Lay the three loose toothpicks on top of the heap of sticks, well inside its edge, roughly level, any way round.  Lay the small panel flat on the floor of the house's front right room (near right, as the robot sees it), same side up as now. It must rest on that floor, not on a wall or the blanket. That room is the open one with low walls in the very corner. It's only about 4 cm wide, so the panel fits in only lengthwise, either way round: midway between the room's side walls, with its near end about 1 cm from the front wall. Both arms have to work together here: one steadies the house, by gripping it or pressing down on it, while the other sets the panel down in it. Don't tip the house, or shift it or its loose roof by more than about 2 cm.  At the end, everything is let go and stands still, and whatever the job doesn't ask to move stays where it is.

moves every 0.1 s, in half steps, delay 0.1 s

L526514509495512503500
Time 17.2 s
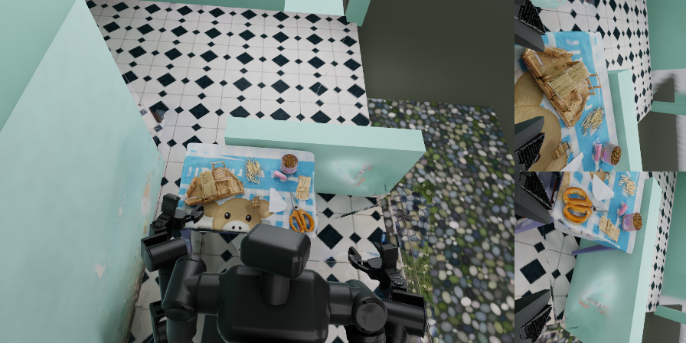C560 R603784338488559580599497517082e582742210 L436782381526557578595501468083e438774263

L550530518492524506500
L547526518493524505500
L548526517492524506500
L555530522491528508500
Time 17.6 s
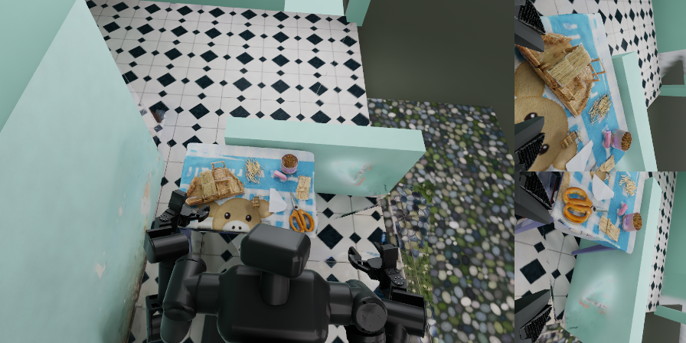C560 R603784338488559580599497517082e582742210 L444787383534561571589502455083e432773266

L547526518492524506500
L547524518493522505494
L557530522492528506494
L549524520492524506495e466488550
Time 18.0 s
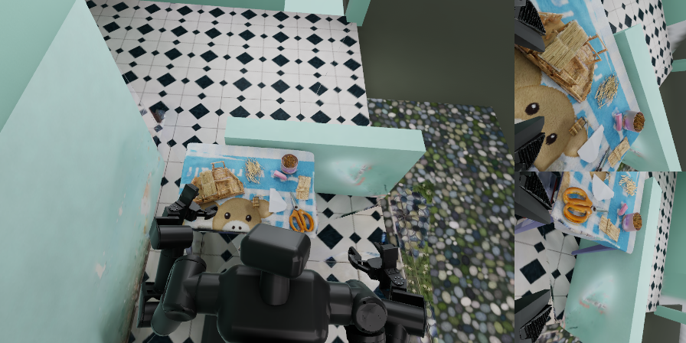C560 R603784338488559580599497517082e582742210 L454793387543567560580502440081e424772275

L547524518492524506495
L555530522492526506500
L547526518495522506500
L547526518494524508500
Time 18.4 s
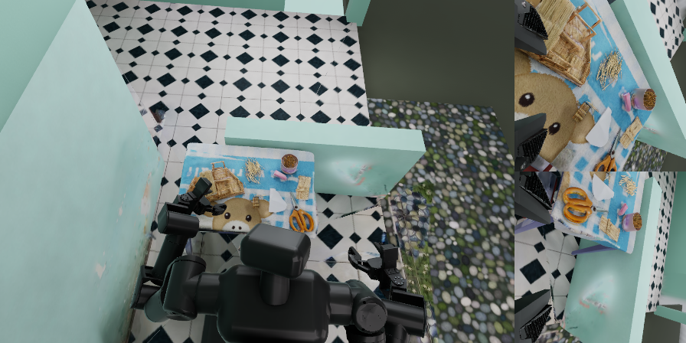C560 R603784338488559580599497517082e582742210 L464798391549572548569502427076e419769286

L554532519492528509500
L546524520495522509500
L547526518495524509500
L553532524495528509500
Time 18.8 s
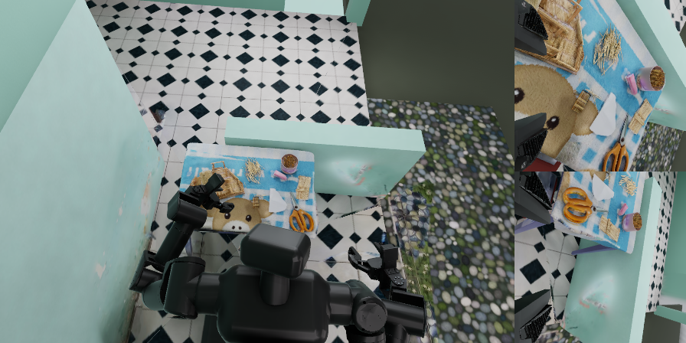C560 R603784338488559580599497517082e582742210 L474804394552577536555502417076e417767297

L545526521495522509500
L546526520497522510494
L552532522498526512494
L544528519497524510495
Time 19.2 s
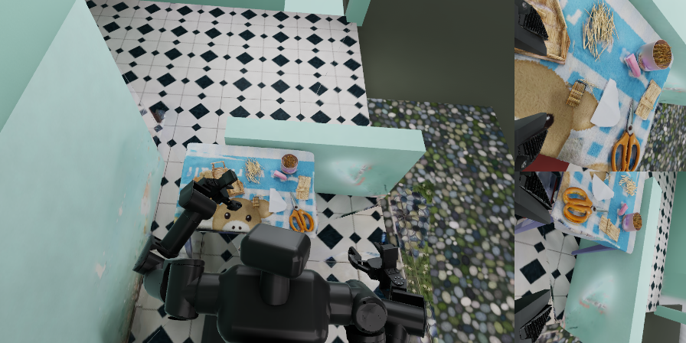C560 R603784338488559580599497517082e582742210 L484811397552582525540502408074e419764309

L546526520497524510495
L552532525498526512500
L549528520498522509500
L549526520498522509500
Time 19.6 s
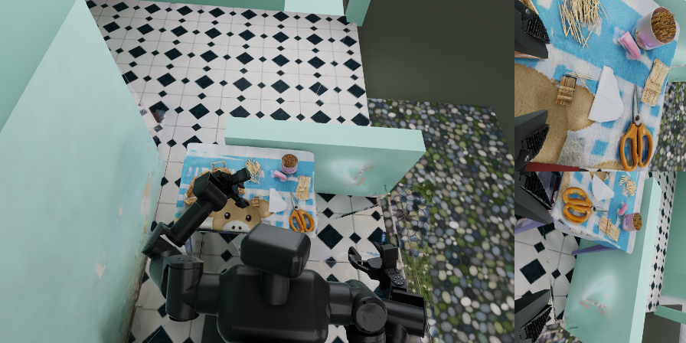C560 R603784338488559580599497517082e582742210 L494817401550586513523502403069e425761320

L546528523498524512500
L546526520499522510500
L525514513501512506500
L521512509499510504500
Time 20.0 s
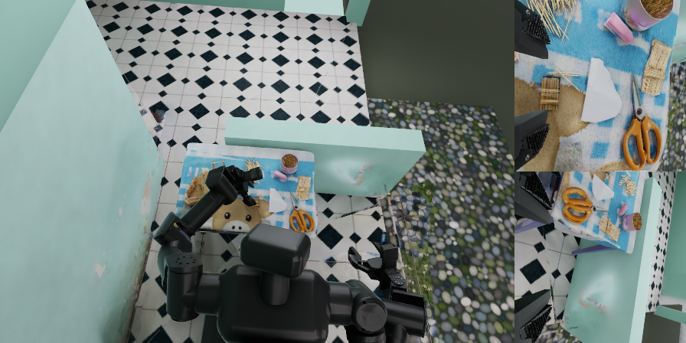C560 R603784338488559580599497517082e582742210 L502823404546589505509501400068e433758329

L521512512499512504500
L525512510499512504500
L518510510501508506500
L515508507499506504500
